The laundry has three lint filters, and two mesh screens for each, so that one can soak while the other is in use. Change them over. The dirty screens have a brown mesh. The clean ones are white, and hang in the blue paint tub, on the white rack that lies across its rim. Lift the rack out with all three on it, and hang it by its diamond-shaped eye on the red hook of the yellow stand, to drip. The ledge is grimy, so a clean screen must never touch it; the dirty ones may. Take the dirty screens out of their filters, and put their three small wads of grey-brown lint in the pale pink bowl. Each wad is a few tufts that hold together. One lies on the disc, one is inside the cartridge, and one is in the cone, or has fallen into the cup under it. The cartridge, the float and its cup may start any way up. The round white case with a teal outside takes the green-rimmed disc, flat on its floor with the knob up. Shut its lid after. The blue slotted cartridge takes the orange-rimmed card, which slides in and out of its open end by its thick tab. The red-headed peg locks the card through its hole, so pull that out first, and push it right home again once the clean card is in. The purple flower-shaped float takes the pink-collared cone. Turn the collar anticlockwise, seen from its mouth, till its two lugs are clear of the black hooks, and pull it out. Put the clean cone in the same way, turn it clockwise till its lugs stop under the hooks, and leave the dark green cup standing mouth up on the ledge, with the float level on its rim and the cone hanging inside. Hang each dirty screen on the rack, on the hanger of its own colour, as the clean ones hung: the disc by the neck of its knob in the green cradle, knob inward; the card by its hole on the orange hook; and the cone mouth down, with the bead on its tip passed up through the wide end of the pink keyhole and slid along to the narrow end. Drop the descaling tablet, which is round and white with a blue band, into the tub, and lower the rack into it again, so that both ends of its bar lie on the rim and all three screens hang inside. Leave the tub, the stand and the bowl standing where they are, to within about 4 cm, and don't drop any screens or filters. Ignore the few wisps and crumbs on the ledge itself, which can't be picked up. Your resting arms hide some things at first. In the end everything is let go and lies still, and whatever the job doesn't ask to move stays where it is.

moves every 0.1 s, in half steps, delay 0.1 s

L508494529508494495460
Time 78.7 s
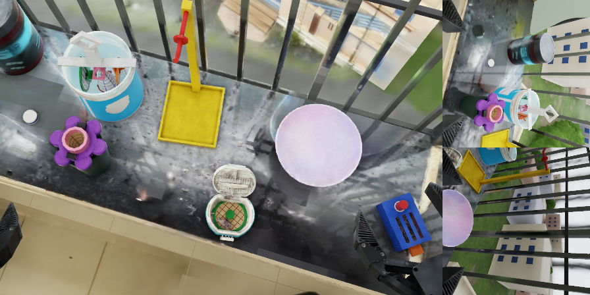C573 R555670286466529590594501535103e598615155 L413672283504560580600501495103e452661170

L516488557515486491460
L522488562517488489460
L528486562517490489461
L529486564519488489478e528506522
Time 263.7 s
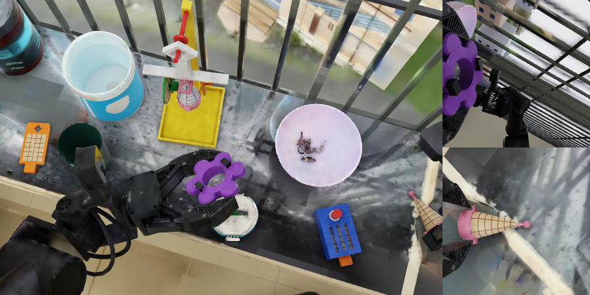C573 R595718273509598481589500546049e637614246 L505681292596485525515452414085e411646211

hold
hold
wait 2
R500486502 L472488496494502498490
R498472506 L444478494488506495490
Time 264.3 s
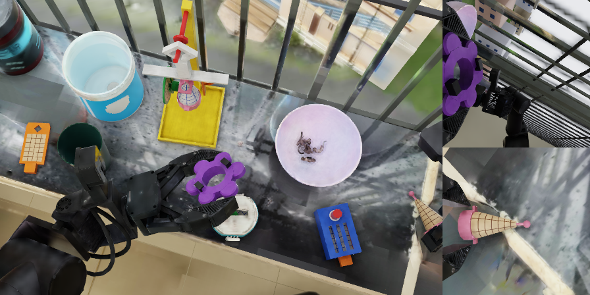C573 R595718273509598481589501546053e637614246 L505681291596485525515450414085e410645211

R499464510 L428472497488506495490
R499476510 L452478503494502498490
R497474510 L452478499494504498490
R493466508 L442472494490508493490
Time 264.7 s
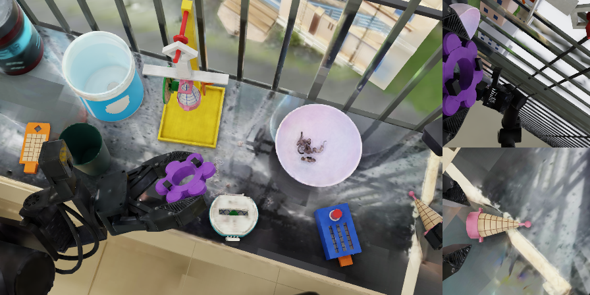C573 R595713274509598481589501546053e638611247 L494677290596484523510444418085e405640209

R491462511504500500500 L428468499488506495490
R495474508 L452480503492502497490
R475480508512500505500 L452478501494504498490e487486489
R453478511518500507500 L442474496490506493490e487484491
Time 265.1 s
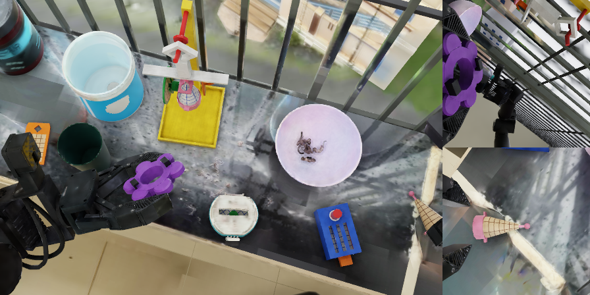C573 R592707275508598483589500545053e639608247 L483672289596482519504438422085e400635208

R441474506519498509500 L426474499488504495490
R462484501514498507500 L450486498492504497490
R458486503516498507500 L478490504
R441486508521500510500 L498496504
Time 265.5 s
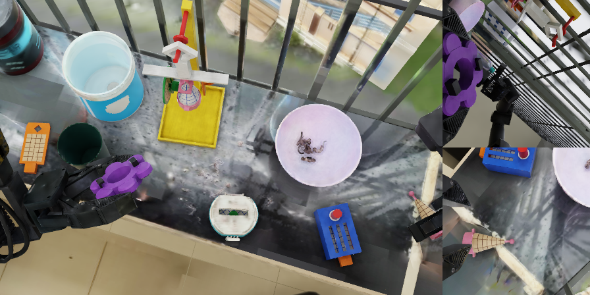C573 R583703277503600496589500545053e640602246 L472668288596480517499433426085e398632207

R438484504519498511500
R438486504519498511500
R433486511525500512500
R440488504521500512500
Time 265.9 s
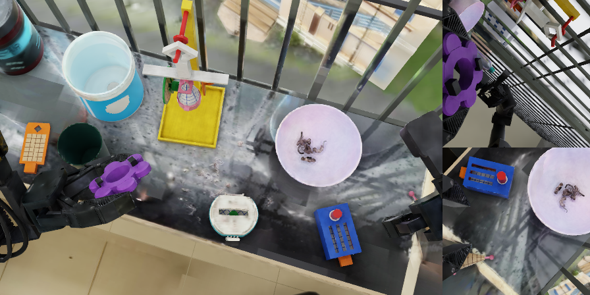C573 R570700281495599512589499545053e641600245 L472668288596480517499433426085e398632207

R440490502519498511500
R435490511523498512500
R439490506519500511500
R439492506519500513500
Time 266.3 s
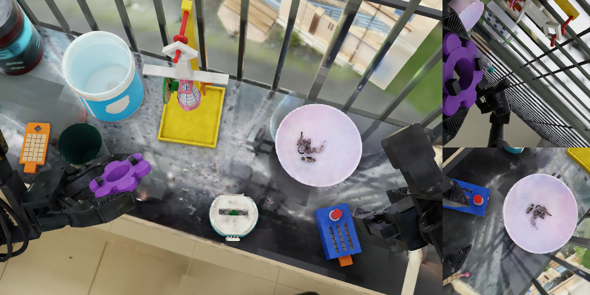C573 R558698284487595528589499545053e641604244 L472668288596480517499433426085e398632207

R433492513523500514500
R439494506517500511500
R437496507517500513500
R434494519525500514500
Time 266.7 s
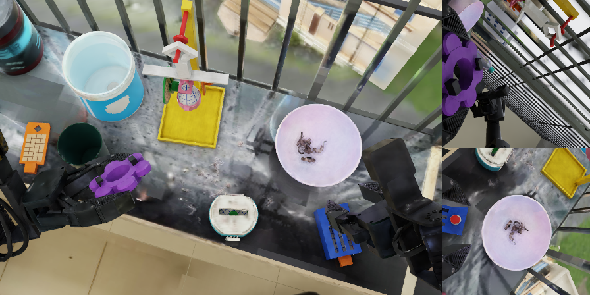C573 R546696287480588543590499544053e638614242 L472668288596480517499433426085e398632207

R443496510519500511500
R441498510517502511500
R436496523523502514500
R445502514517500511500
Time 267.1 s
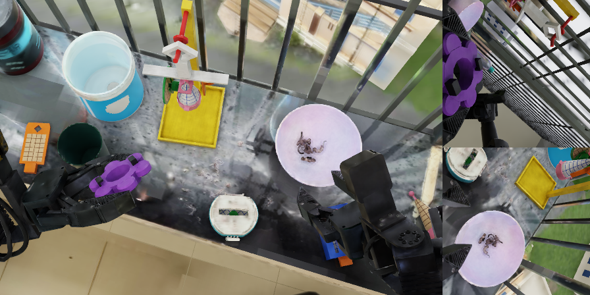C573 R535695293474577558590498544053e634626238 L472668288596480517499433426085e398632207

R447504514517500511500
R438502526523502514500
R445504516517502511500
R445506518517500511500
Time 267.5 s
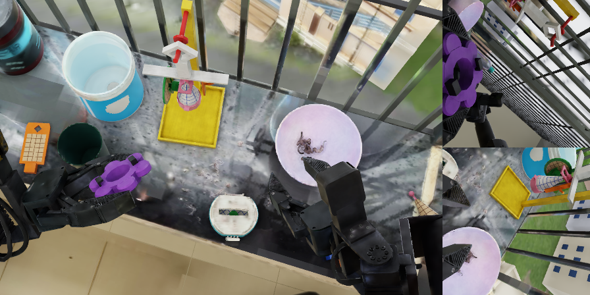C573 R524694298468565569591499542053e627638234 L472668288596480517499433426085e398632207

R440502530523500512500
R448506524519500509500
R446506524519500511500
R439504534525502512500e443548480
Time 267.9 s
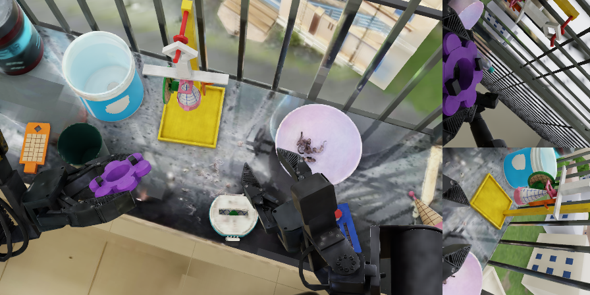C573 R513695303464551578591499542053e618647231 L472668288596480517499433426085e398632207

R446508528519502509500e445542482
R446510526517500511500
R448506532521500512500
R450508532521500510500
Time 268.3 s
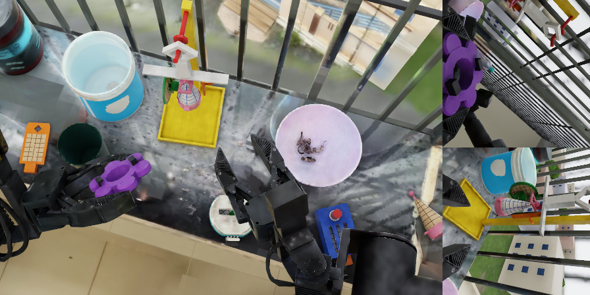C573 R502695310461535585591500541053e608654229 L472668288596480517499433426085e398632207

R468506520512500505500
R475504516510500503500
R473498518512500505500
R473504518510500505500
